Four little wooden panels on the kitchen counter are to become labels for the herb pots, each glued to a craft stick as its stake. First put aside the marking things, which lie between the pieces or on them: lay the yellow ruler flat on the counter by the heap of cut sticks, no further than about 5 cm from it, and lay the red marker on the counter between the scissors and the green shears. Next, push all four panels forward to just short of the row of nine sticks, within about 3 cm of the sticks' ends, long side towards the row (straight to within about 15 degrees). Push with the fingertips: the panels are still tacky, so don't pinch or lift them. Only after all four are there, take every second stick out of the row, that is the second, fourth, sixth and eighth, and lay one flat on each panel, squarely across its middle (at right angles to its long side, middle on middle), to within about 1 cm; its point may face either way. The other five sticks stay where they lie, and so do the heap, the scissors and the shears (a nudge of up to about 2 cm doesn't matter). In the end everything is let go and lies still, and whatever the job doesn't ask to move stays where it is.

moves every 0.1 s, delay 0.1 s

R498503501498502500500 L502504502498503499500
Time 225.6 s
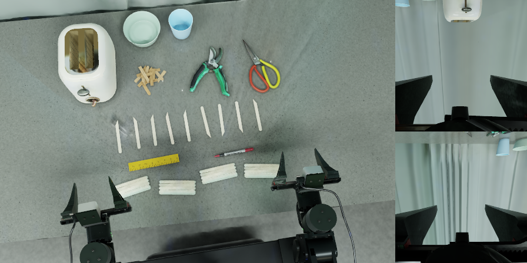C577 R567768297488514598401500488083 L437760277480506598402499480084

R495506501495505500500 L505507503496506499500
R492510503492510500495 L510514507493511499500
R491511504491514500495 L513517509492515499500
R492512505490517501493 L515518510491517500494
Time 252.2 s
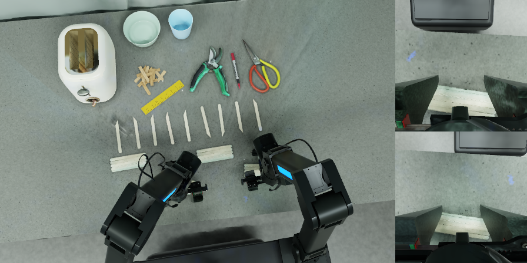C577 R555826281502599485401500484065 L489825268503598480401500485065

hold
hold
hold
R499506501 L500506502
R499512501 L500513503
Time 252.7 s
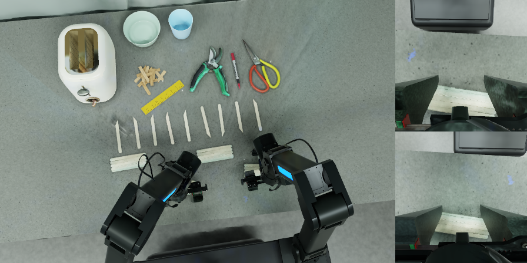C577 R555826281502599484401499484065 L490826268504598480401500485065

R498511509 L498511510
R497506516 L497505519501499500500
R496503523 L496501525
R497502522 L494500525501501501500
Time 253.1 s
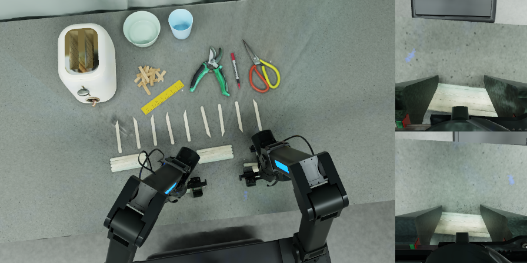C577 R554829286501599485401499485065 L489828274505598481402501483065

R498501521 L493500525
R498501521 L493500525502502502500
R498501520 L493501523
R498502518 L493501522
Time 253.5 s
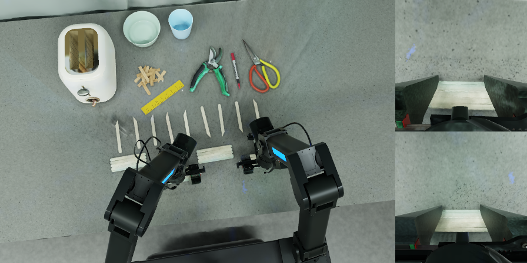C577 R552828295501599485401499485065 L488828284504598483401501483065

R499502516 L493501520
R499502515 L494501518501501502500
R499501514 L494501516
R500501512 L495501515
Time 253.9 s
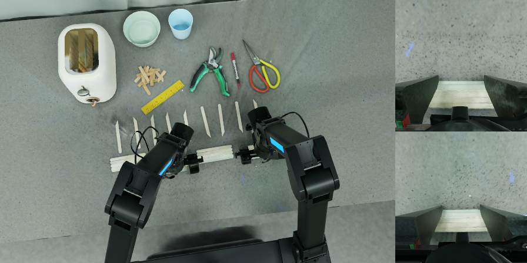C577 R551828302501599485401499485065 L487828291504599484401501483066

R501502507 L495501509
R501503505 L496502507
R500502506 L496502507
R500502506 L496501508
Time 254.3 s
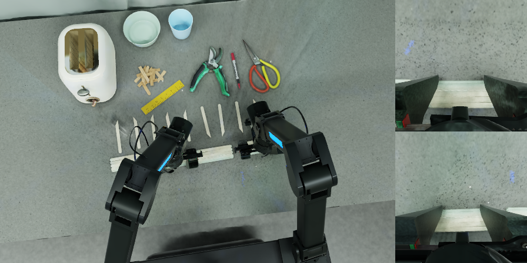C577 R550828305501599485401499485065 L486828295503599484401501483066

R501502505 L496501507
R501503505 L497501507501501501500
R501503504 L497502505
R501502503 L497502505
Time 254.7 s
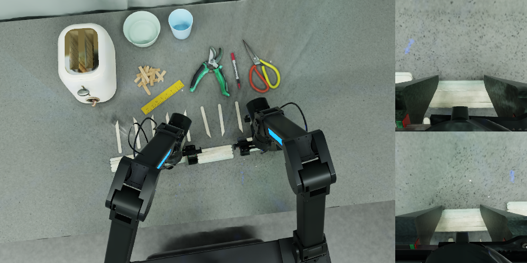C577 R550828307501599485401499485065 L485828297503599485401501483066

R501502503 L497502506
R501502502 L497501505
R501503500 L497501502
R501503499 L498502500
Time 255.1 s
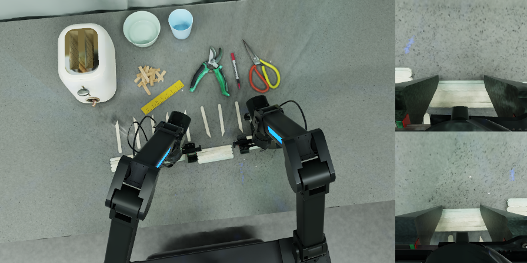C577 R550828308501599485401499485065 L485828298503599486401501483066

R501503499 L498502500
R501502499 L498502500
R501502499
R501502500
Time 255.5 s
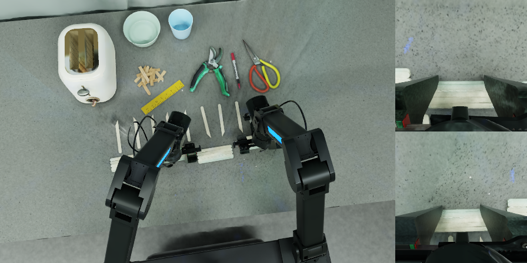C577 R550829308501599485401499485065 L485828298503599485401500484066

hold
hold
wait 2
R500490497 L500490498
R500480495 L500481497
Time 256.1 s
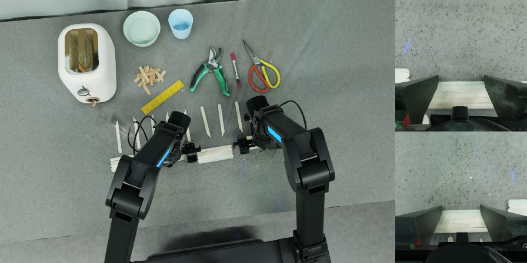C577 R550829308501599484401499484065 L485828298502599485401500484066

R489477491 L499477506502499500495
R478481489 L498481516503499500495
R470490486 L497489524504498501490
R470496488 L496495527504498501493
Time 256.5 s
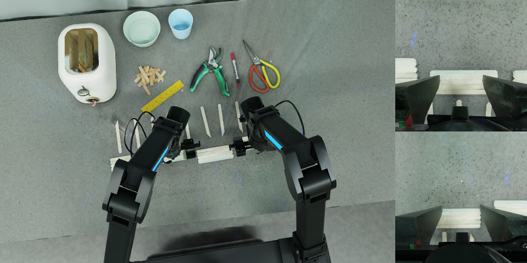C577 R544822304502599484402499482065 L484821304502599489402501483059

R471498490 L496500525503498501491
R471498491 L496500523503499501494
R473499491 L497499522503499501492
R475500491 L497500522503499501495
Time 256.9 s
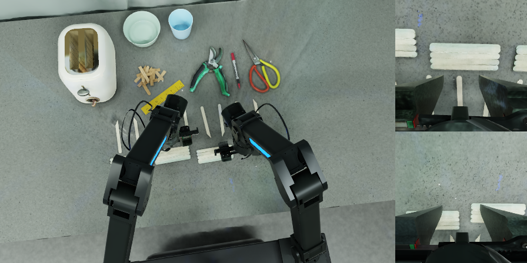C577 R534821301502599485402499482065 L483821312501600493402500481049

R478500492 L497500520502499500493
R478500492 L497500518502499500495
R480500493 L498500517502499501493
R481500493 L499501516502499501500
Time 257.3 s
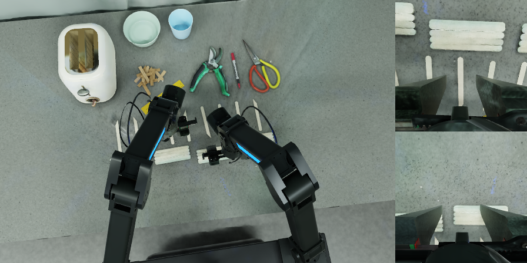C577 R525821298502599485402499483065 L481821321501600497402500479040

R484501494 L498502514502499501495
R486502494 L498502512
R491502496 L499502508
R493503497 L500503505501500500500
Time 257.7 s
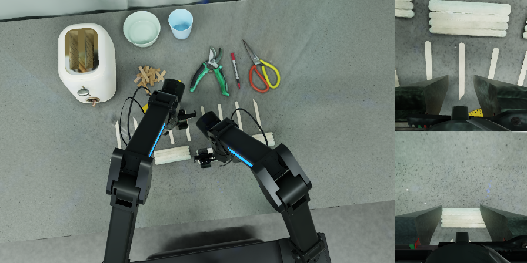C577 R520822296502599484401499483065 L481821326500600499402500478035

R493504498 L500504505
R493504498 L499504506
R494505499 L499505506501499500500
R495506500 L500505505
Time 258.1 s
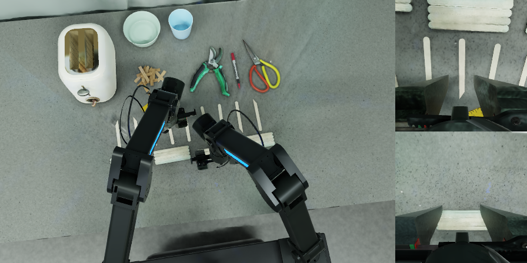C577 R518823296502599484401499483065 L480823327500600499402499478035

R496505500 L501504503
R497504500 L501504502
R498504500 L501504502
R498503500 L501504502
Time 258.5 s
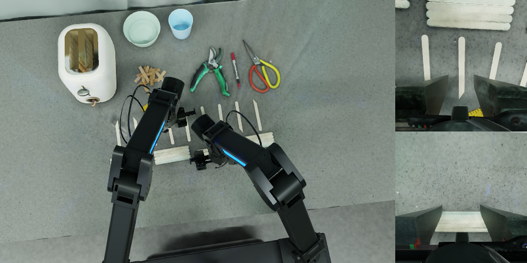C577 R518825296502599484401499483065 L480824328500600499402499478035

R499502500 L501502501
hold
hold
hold
hold
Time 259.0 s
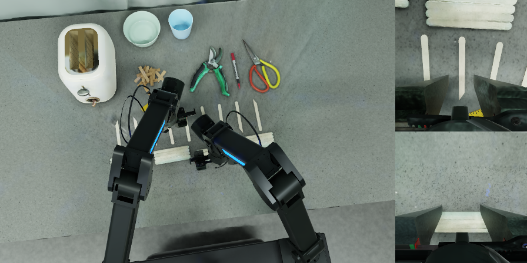C577 R517826296502599484401499484065 L480824328500600500402499478035

hold
hold
hold
R499506499
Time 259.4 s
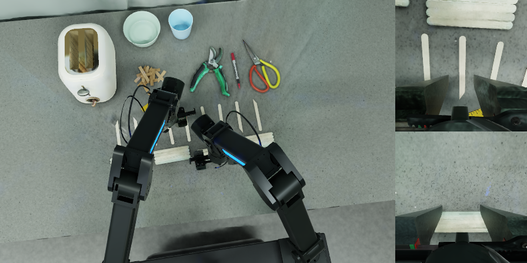C577 R517826296502599484401499484065 L480824328500600500403500477035

R499512500
R498510505
R498504510
R498500510
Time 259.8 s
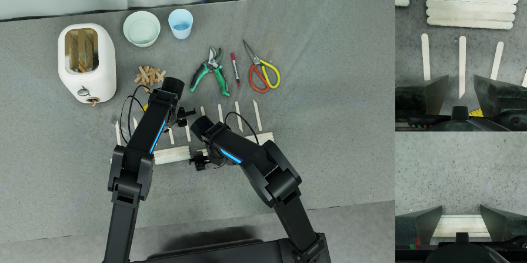C577 R516829297501599484401499485065 L480824328500600500403500477035

R500500508
R500500507
R501499507
R501499507
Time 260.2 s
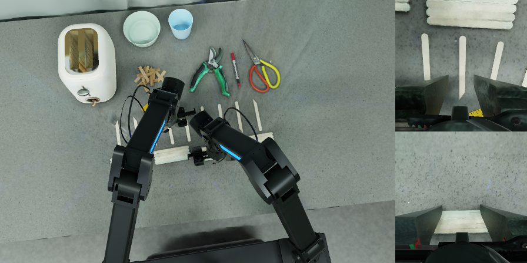C577 R516829300501599484401499485065 L480824328500600500403500477035

R501500507
R500500505
R501500504
R501499504
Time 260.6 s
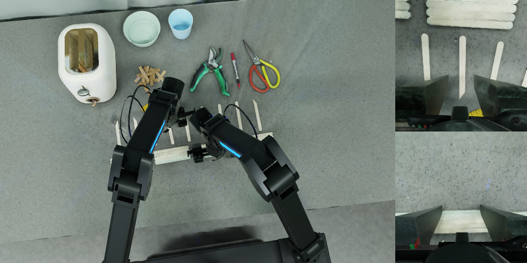C577 R516829302501599484401499485065 L480824328500600500403500477035

R501499504
R501499502
hold
hold
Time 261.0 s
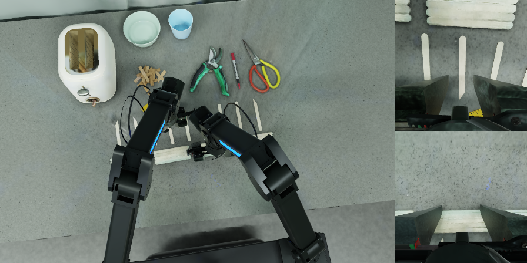C577 R515829302501599484401499485065 L480824328500600500403500477035

hold
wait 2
R502493499 L500506500501500500495
R502485497 L500512500501500500495
R506479504502501500500 L500512501501500500494
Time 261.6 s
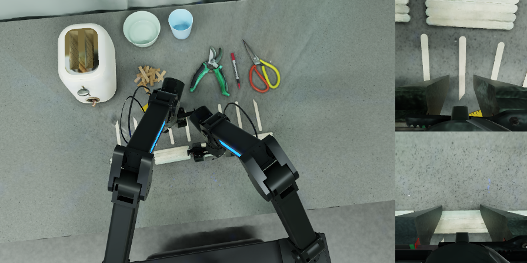C577 R516827302502599483401499484065 L480826328500600500403500477031

R509477512503501500500 L500510501
R513485520503501500492 L500505501500500500471
R515493525504500500492 L500503501500500500472
R515498526504500500491 L501501501500500500485
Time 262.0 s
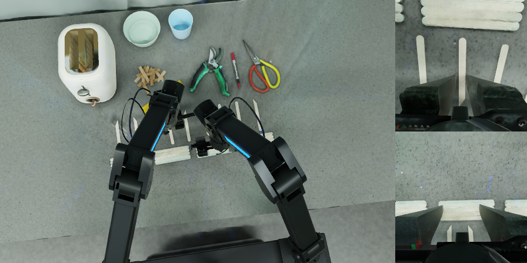C577 R520821308501599487401499486058 L480829328500600501403500477008

R514499525504500500495 L501501500500500500493
R512500523503499500493 L501500500500500499493
R511500523503499500495 L501501500500500499493
R511500521503499500494 L501491500
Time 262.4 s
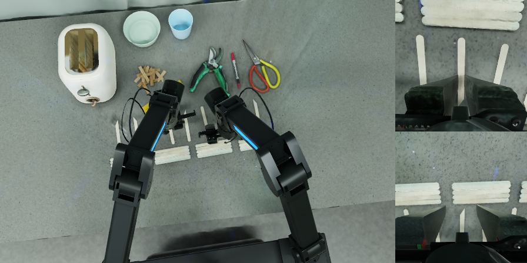C577 R525821317500600491401499486050 L480829328499600501403500477008

R511500520503500500500 L501481499
R511500519503500500494 L502477490500501500493
R510500519 L502478482
R509500518502500501495 L503488476500502500493
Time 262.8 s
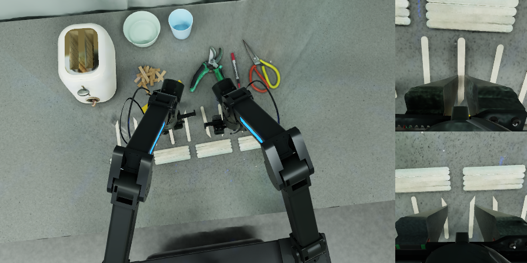C577 R529821325500600494401499487043 L481823324500600500402500478008

R509500516502500501500 L503495476
R508500515502500500495 L502497479501502500493
R506500514503499500500 L503496481
R506501513 L503496484502502500493
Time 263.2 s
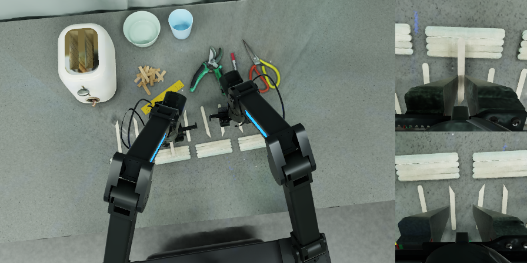C577 R532821330500600496401499487037 L482823315500600499402500480008

R506501513 L503496485
R506502512502500500500 L502497487
R505503509 L501498488501501500493
R503503507 L500498493
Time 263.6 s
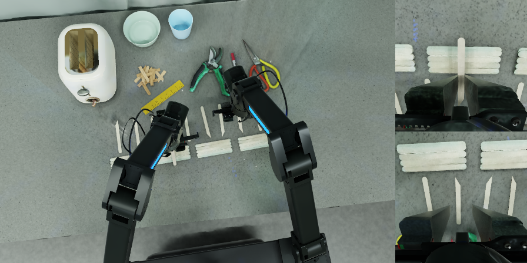C577 R535822334500600498401500487037 L483823309500600500402500482008

R502503506501500501495 L500499495
R501503506502500501495 L501499496
R500503506 L501499495
R500504505 L501501497
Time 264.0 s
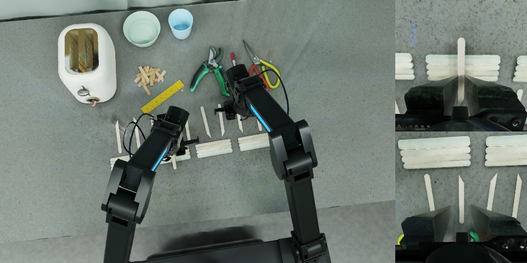C577 R535823335500600499401499487033 L483824306500600499402500482008

R500506503 L500502498
R500505503 L500503499
R499505503 L499503499
R499503502
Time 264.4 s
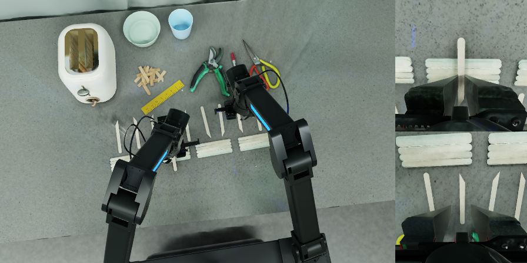C577 R536825336500600499401499487033 L483826306501600500402501482008

R499502502
R499500502
R499501502
R499501502
R499500502
R499500501
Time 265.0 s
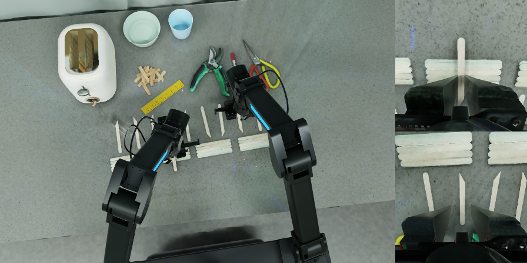C577 R536825336499600499401499487033 L483826306500600500402500482008

hold
hold
hold
hold
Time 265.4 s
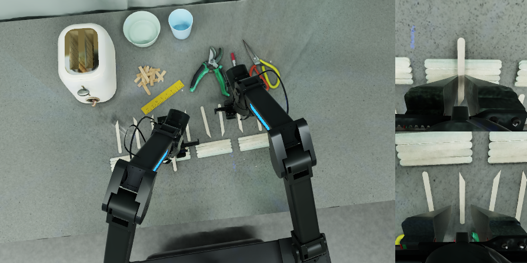C577 R536825336499600500401499487033 L483826306500600501402500482008

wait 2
R499506500 L500501500
R499511501 L499502500
R499513500500500500495 L498504500
R500511500500500500495 L498505500
R500506501500500500469 L499504500500501500521
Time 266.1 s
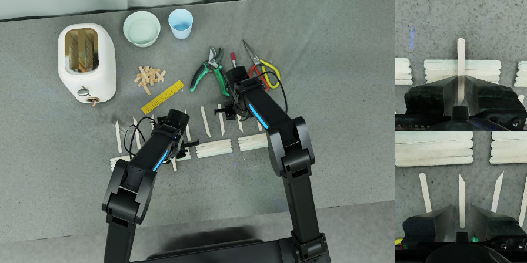C577 R536829337499600500401499487028 L483826306500600501402500482008

R499503500500500500472 L499503500500501500521
R500501500500500500485 L500502500500501500516
R500500500500500500493 L500502500
R500500500500500500493 L500502500
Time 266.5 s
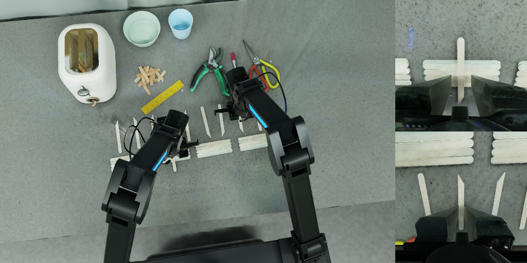C577 R536830336499600500401499487008 L483826306500600501402500482028

R499501500500500500493 L499502500
R500500500
R500492500 L498491501
R500485500 L498481501
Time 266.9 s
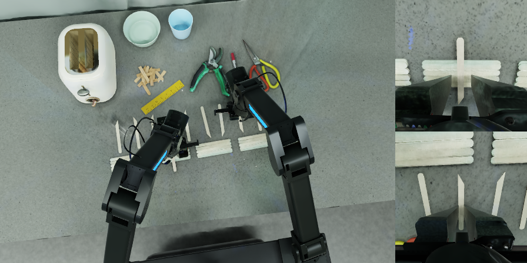C577 R536830336499600500401499487008 L482826306500600500401500483028

R503479494 L488480508
R507476489 L480485515
R511485484500499500493 L473494517
R513493482 L475497516
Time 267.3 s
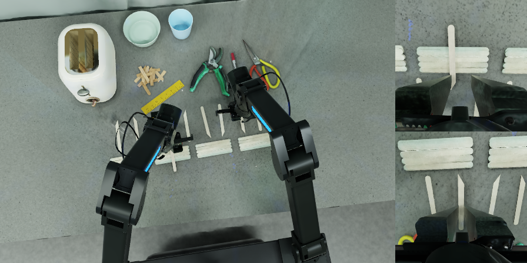C577 R537824334499600500401499487008 L477821310500600501402500482028

R512498482 L478499514
R511497485501498500493 L479499513
R510497487 L480499513
R510497488 L481500512
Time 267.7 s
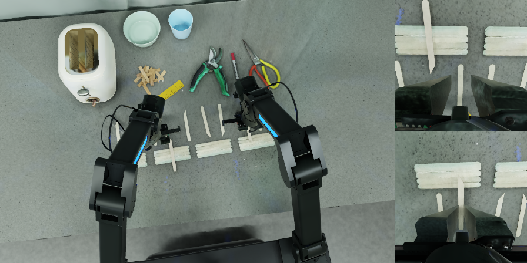C577 R542823326500600498401500485008 L468821315500600501402500482028

R509497488 L484499511
R509497489501499500493 L485499511
R508498490 L487499510
R507498491 L487500509
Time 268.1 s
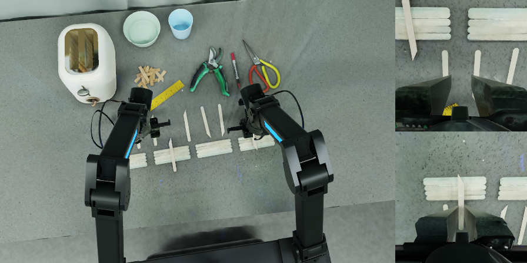C577 R546823320500600498401500484008 L460821321499600501402499482028

R507499492501499501493 L489501507
R506499494 L491501507
R504499497 L495501504
R502500498 L497502503
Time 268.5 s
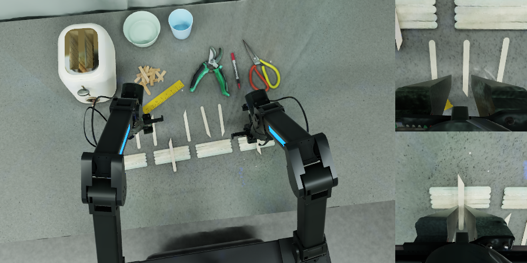C577 R548824317500600498401500483008 L455821323499600501402499482028

R502501498 L498503503
R502500498501499500493 L498503503
R501501500 L498504503500500499505
R501502500 L499505503500500499505
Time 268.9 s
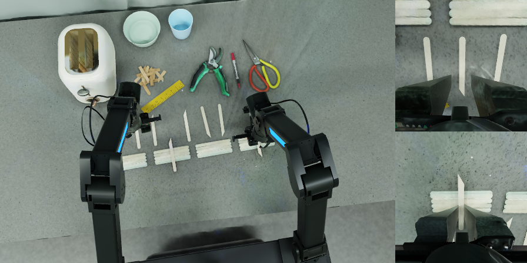C577 R549825316500600498401500483008 L454822324499600501402499483029

R501502500 L500505502
R501503500 L501504502
L502502502
L502501502
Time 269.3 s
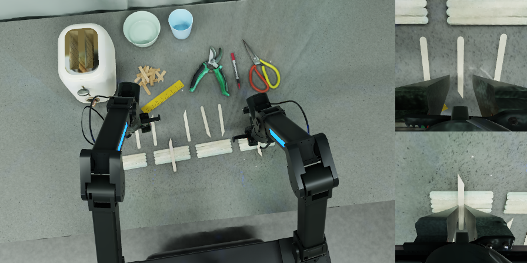C577 R549826316500600499402500483008 L454824324499600500402499483032

L502500501
hold
L502500501
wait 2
R499501500 L501506500
R499502500 L501512500
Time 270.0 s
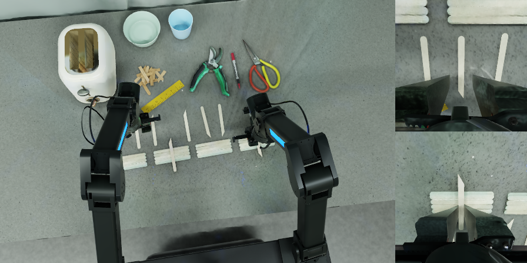C577 R549826316500600499402500482008 L454825324500600501402500483032

R499503500 L501513500500501500495
R498504500 L501512499500501500495
R498503500500500500521 L501506500500500500470
R499502500500500500521 L500503500500500500472
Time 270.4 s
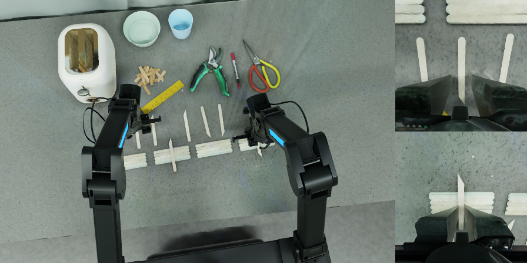C577 R549827316500600499402500482012 L454829324500600501401500483015

R499501501500500500516 L500501499500500500485
L501500500500500500493
L501500500500500500493
L501501499500500500493
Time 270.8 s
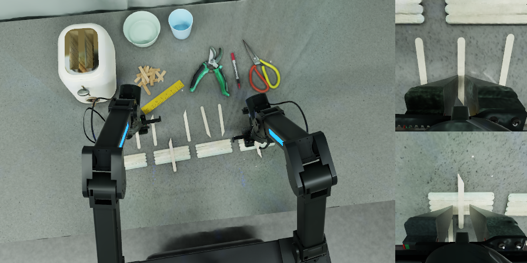C577 R549828316500600499402500482028 L454829324500600501401500483008

hold
R498490500 L500494500
R497479501 L500487499
R484480506 L499480494
R473487511 L498476489
R467495511500499500500 L496484482
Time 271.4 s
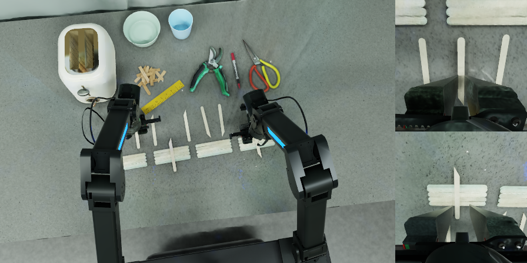C577 R543822319499600501402499481028 L454824323500600501401500483008

R469499510 L495493479
R471500510 L494498480
R472500510499500500500 L494498483
R474500509 L495497485
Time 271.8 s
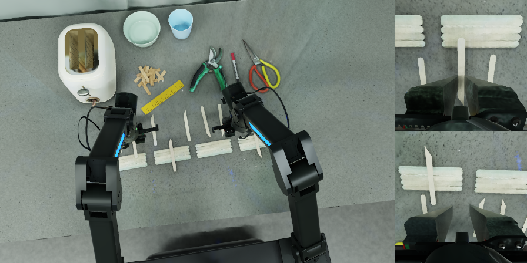C577 R531821324498600501402499479028 L452823314500600500401500483008

R475500508 L495497485
R476500507 L495497486
R478500507499500499500 L495497487
R480500507 L496497488
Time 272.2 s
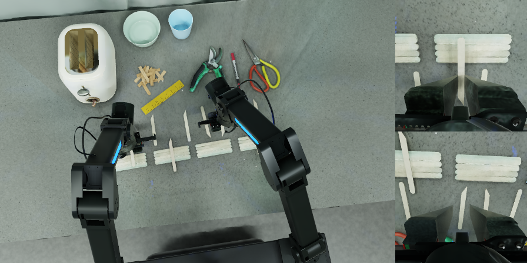C577 R521821328498600500402498478028 L450822308500600500401500483008

R482501506 L496498489
R484501505 L496498490
R485501505500500499500 L496499490
R487502505 L497500492
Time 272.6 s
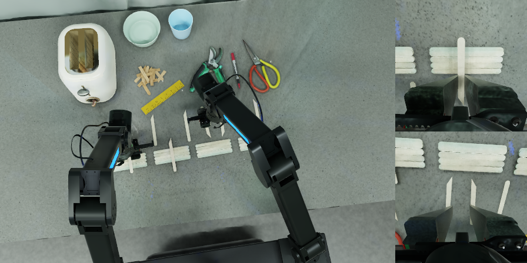C577 R514821330498600500403498478028 L449823303500600500401500483008

R489502505 L497500493
R494502503 L498499497
R496503502 L498500498
R496504502 L499501498
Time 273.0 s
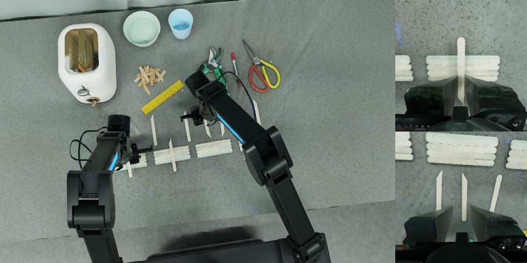C577 R509822332498600500403498477028 L449824301500600500401500483008

R496505502 L499501498
R497506501 L499501499
R498507502 L499502500
R500507501 L499502500
